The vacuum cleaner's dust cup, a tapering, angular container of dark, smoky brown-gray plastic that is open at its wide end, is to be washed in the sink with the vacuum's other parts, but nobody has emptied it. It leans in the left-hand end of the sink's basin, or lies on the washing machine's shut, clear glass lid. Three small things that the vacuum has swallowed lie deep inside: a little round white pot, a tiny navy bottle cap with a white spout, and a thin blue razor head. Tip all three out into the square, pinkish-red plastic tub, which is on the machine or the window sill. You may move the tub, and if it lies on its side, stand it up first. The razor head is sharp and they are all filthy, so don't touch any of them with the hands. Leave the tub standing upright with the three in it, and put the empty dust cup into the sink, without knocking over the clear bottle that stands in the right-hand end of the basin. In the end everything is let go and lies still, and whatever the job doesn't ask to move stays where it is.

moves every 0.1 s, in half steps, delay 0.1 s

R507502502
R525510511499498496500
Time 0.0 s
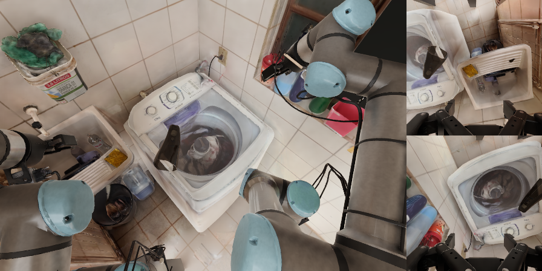C558 R563622387481588543408500461088 L398623311482589543409502458087

R554524524498498492500
R590540536494496489500
R631558546491494484500
R667574548488492483500
R700588544485488480500
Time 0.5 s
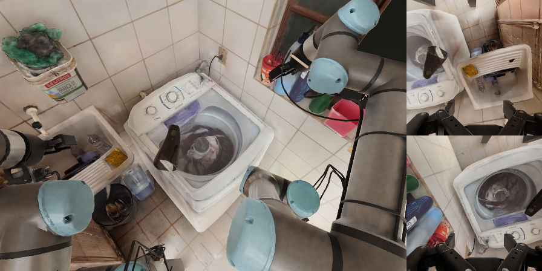C558 R575627391485590541409504459088 L398623311482589543409502458087

R728600533483486480500
R747610516483484480500
R693586504487488485500
R698590488486486488500
R703594471484486490500
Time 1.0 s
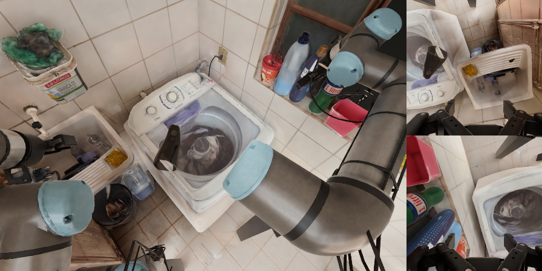C558 R607641395492594533413509452088 L398623311482589543409502458087

R716604452483484493500
R723610435484482495500
R712610422484482497500
R691602414487482498500
R664592415489484499500
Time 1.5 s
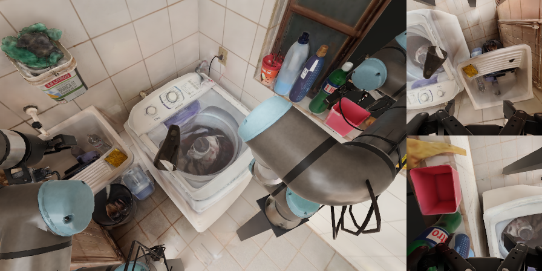C558 R639656387493597524417508444088 L398623311482589543409502458087

R631576423492488501500
R594556440494490502500
R558536460496494501500
R534522476
R517512486
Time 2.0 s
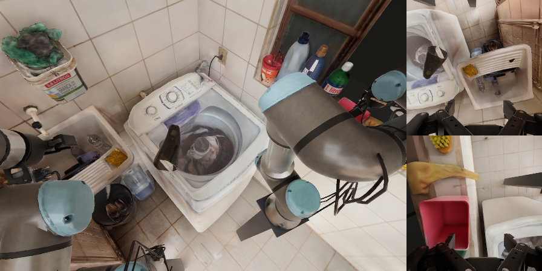C558 R655665378491598520421505439088 L398623311482589543409502458087

R508508493
R503504497
R501504497
hold
hold
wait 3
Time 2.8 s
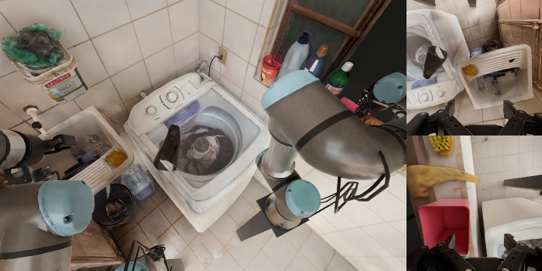C558 R656666377491598520421505439088 L398623311482589543409502458087

hold
R506520511
R513568534501500504500
R516614554502500506500
R513626559502500508500
R507602548
R502568531
R499538517
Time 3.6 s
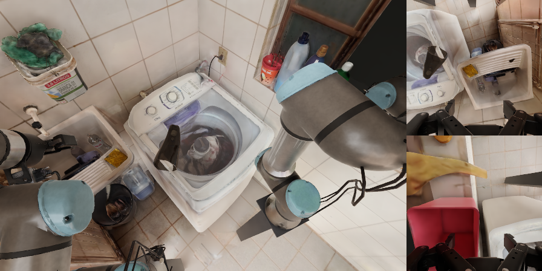C558 R658680383489597521421503439088 L398623311482589543409502458087

R499520509
R499508504
R499504503
hold
hold
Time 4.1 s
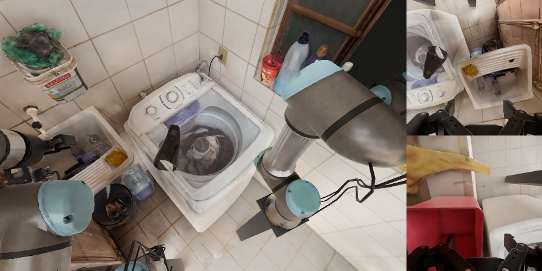C558 R658684385488597521421503439088 L398623311482589543409502458087

hold
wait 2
R500498500500500500460
R500498500500500500460
R500498500500500500460
hold
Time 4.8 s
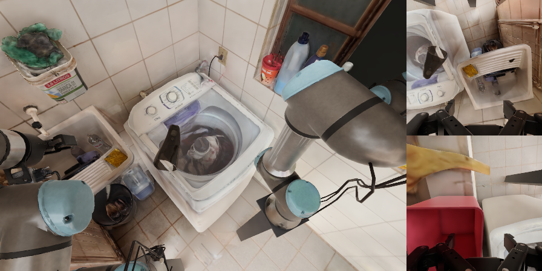C558 R658684385487597521421503439077 L398623311482589543409502458087

R500498500499500498460
R503498501499500498460
R503498501499500498460
R503500501500500500460
R502500499500500500460
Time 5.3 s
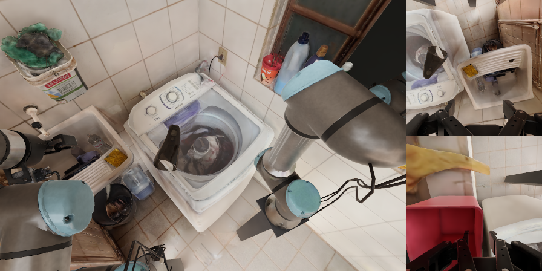C558 R658684385488597521421503439028 L398623311482589543409502458087

R500502500500500500473
R500502500500500500486
R500502500500500500492
R497502499500500500495
R497502499500500500495
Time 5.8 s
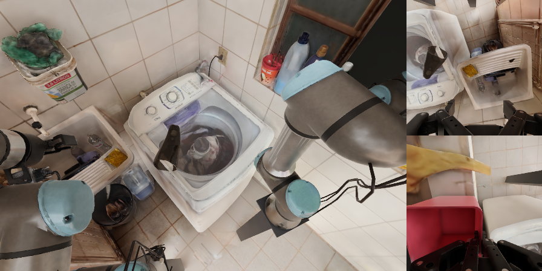C558 R659683385488597521421504439005 L398623311482589543409502458087

R497502499501500502495
R497502499
R497502499
R497502499
R497504499
R497498497
R496492495
R492484490
R489474487
R483472480
R477472476
R474474473
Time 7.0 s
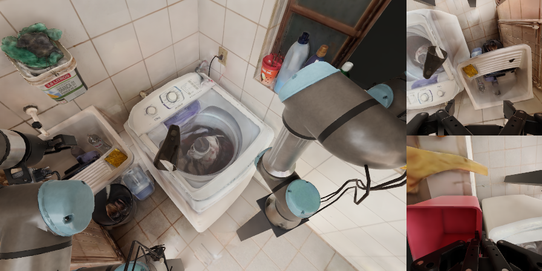C558 R657680383488597521421503439004 L398623311482589543409502458087

R471478469
R469482468
R467484469
R467484469
R467484469
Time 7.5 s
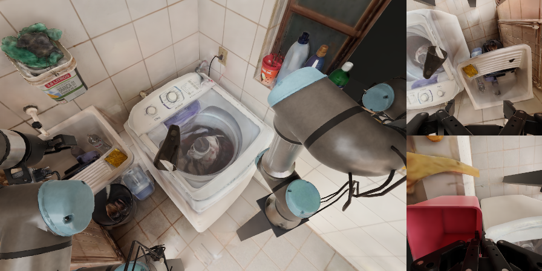C558 R653677379488597521421503439004 L398623311482589543409502458087

R467484469
R466486467
R466486467
R467486469
R473490475
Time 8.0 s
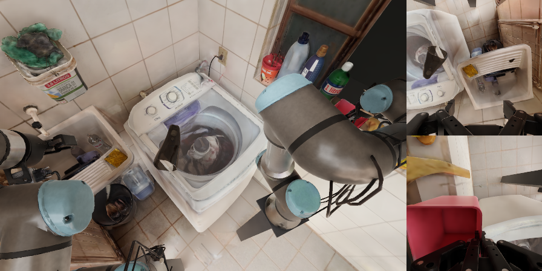C558 R648675375488597521421503439004 L398623311482589543409502458087

R475490476
R476490478
R479490480
R479490480
R479492482
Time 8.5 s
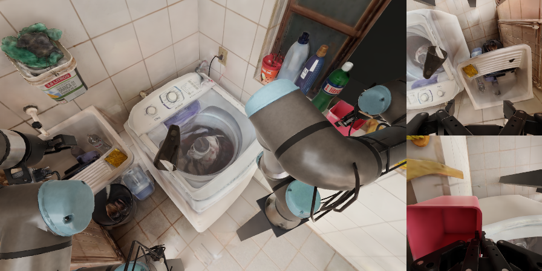C558 R644673371488597521421503439004 L398623311482589543409502458087

R481492481
R482494483
R484494484
R485494486
R485494486
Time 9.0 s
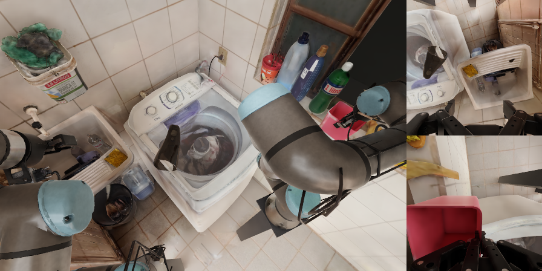C558 R642672369488597521421503439004 L398623311482589543409502458087

R487496487
R488496489
R488498489
R491498490
R491498492
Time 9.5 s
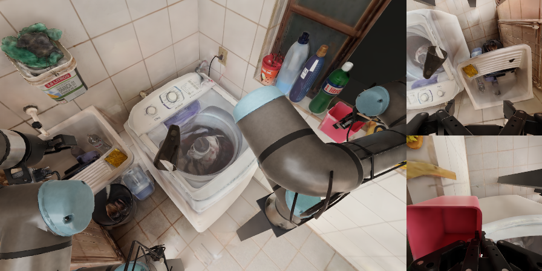C558 R640671367488597521421503439004 L398623311482589543409502458087

R493498492
R493498492
R493498492
R494498494
R492498494
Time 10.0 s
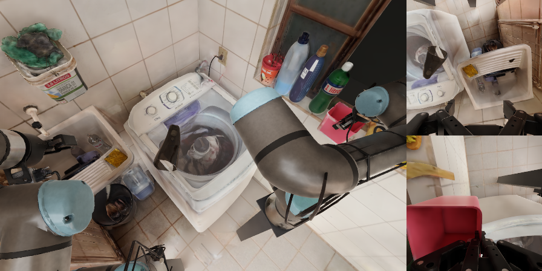C558 R639670366488597521421503439004 L398623311482589543409502458087

R492498494
R492498494
R494498494
R494500494
R493500492
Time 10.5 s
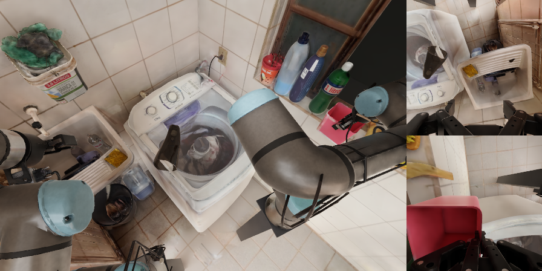C558 R638670366488597521421503439004 L398623311482589543409502458087

R494500494
R494500496
R497500497
hold
hold
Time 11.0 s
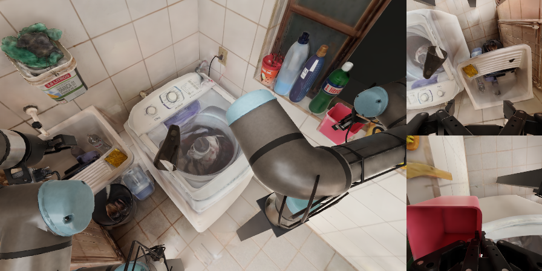C558 R638670365488597521421503439004 L398623311482589543409502458087

hold
R494504502500498500497
R483510514500488500497
R464522533501476497497
R442536555501458497497
R413552575503442497497
R383566591503426497497
R350578600504412499497
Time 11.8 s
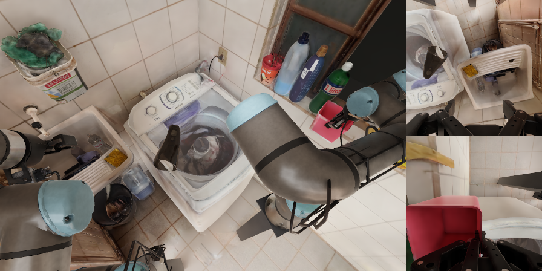C558 R630675372485597519434505425004 L398623311482589543409502458087

R317590602506400498497
R285598596506390498497
R325578570506412498497
R304582556506408498497
R285588539506402500497
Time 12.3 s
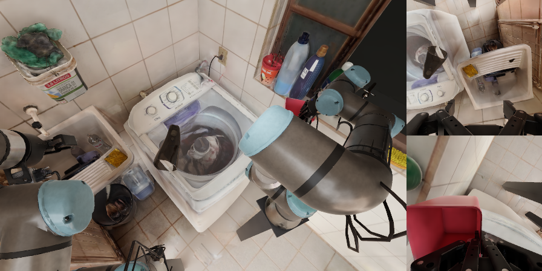C558 R603687386478597512478507403004 L398623311482589543409502458087

R252598520506390500497
R299580509504412501497
R286584488504406501497
R281584467507404502497
R265590444507398502497
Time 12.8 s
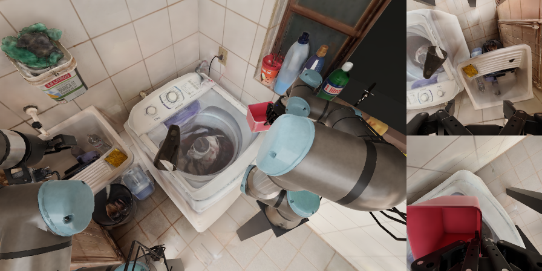C558 R571700388474597503527510404004 L398623311482589543409502458087

R315570449505418503497
R318570431505420503497
R330566419505422503497
R335566409505422503497
R349562406503426503497
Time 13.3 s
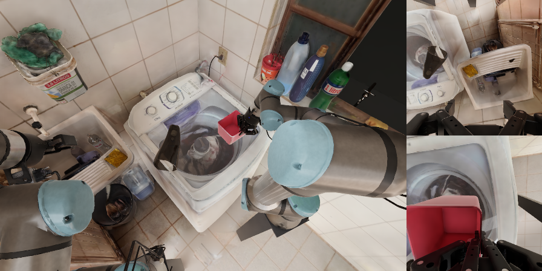C558 R542711379474596494566513426004 L398623311482589543409502458087

R375552413503438503497
R408540431503454501497
R441526454501470502497
R466516473501482502497
R482508485500490500497
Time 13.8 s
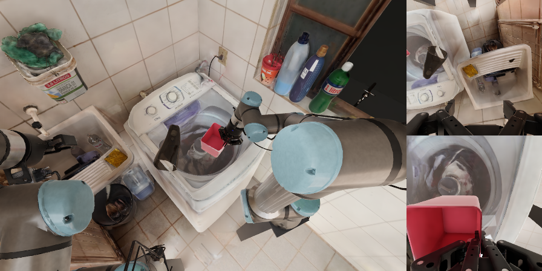C558 R527717369475596489582515445004 L398623311482589543409502458087

R489504493
R494502496
R497502499
hold
hold
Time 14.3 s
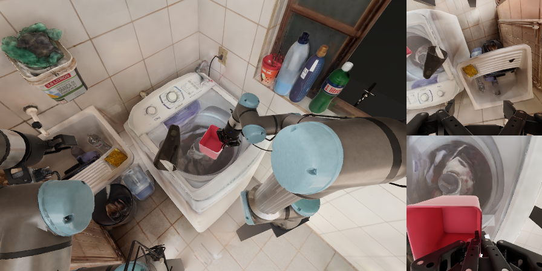C558 R526718367476596488584515448004 L398623311482589543409502458087

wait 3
R501502502
R500506500
R500510500
R500514500
R499516498
R501516497
R501514497499500503497
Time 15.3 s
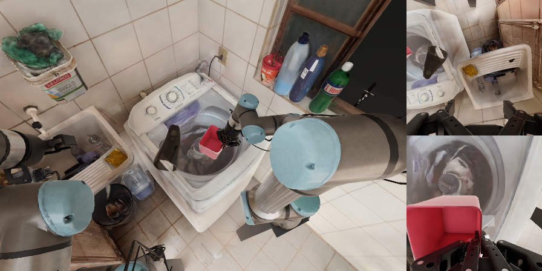C558 R526720368476596488584515448004 L398623311482589543409502458087

R501512496
R501510496
R501510497
R499510498
R499510498
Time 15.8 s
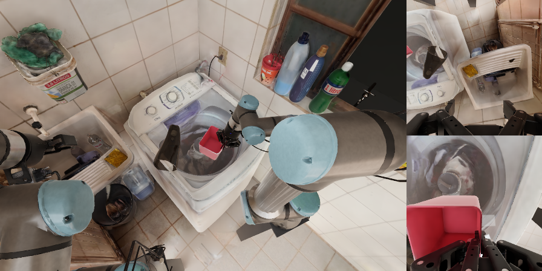C558 R526721368475596488584516449004 L398623311482589543409502458087

R499510498
R501510497
R501510496
R501510496
R501510497
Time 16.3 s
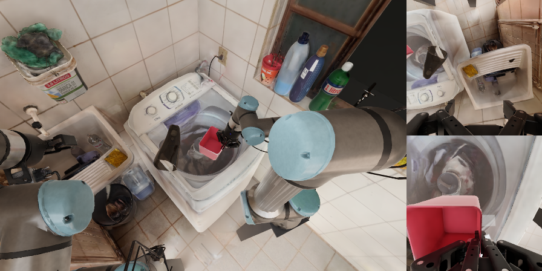C558 R526723368475596488584516449004 L398623311482589543409502458087

R501510497
R501510497
R501508496
R501506496
R501506496
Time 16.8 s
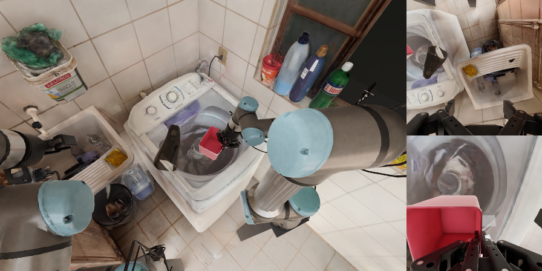C558 R525723368475596488584516449004 L398623311482589543409502458087

R501504496
R501504496
R501504496
R501502496
R501502496
R501502496
R501502496
R501502496
R501502496
R501502496
R501502496500500500532
R503502495500500500532
R503502495500500500532
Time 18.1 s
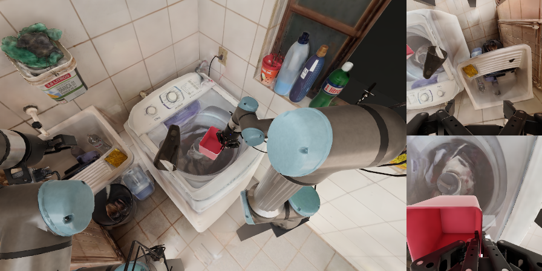C558 R525724368474596488584516449004 L398623311482589543409502458087

R503500495500500500532
R501496497500500500523
R502492499500500500509
R504482499
R504472501
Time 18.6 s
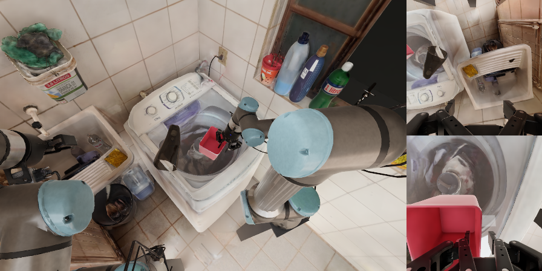C558 R526723367475596488584516449036 L398623311482589543409502458087

R508464504
R508458506
R508456506
R508456506
R506466504
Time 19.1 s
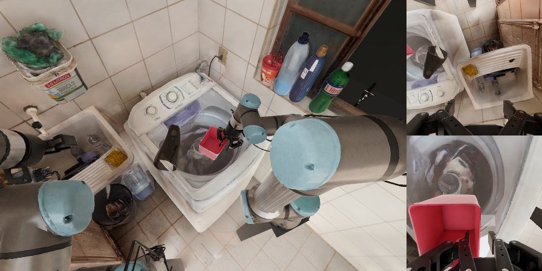C558 R527718368475596488584516449036 L398623311482589543409502458087

R503476503
R503486501
R501492502
R501496502
hold
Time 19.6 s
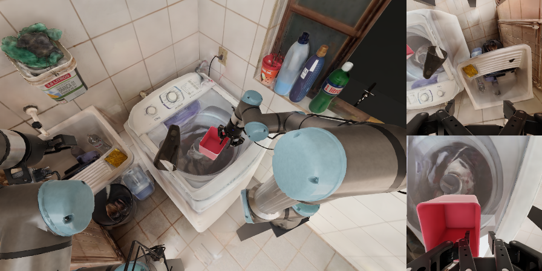C558 R527715368475596488584516449036 L398623311482589543409502458087

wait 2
R498490501502502499500
R495454504507508496500
R490400503512516492500
R486342496522526489500
R486292482528534489500
